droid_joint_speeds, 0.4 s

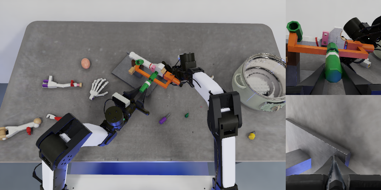R joints 12 135 100 -18 -34 52, 535 -97 22, 35 63 -70, -34 -61 -72, 0. L joints -41 114 42 75 -5 -6, 396 -10 144, 82 -58 0, -57 -81 13, 22. Camera -1 4 928, 43 -2 -90, 0 -100 2

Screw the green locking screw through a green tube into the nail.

[0.00, 0.00, 0.00, 0.00, 0.00, 0.00, 1.00, 0.01, 0.00, 0.00, -0.01, 0.01, 0.54, 1.00]
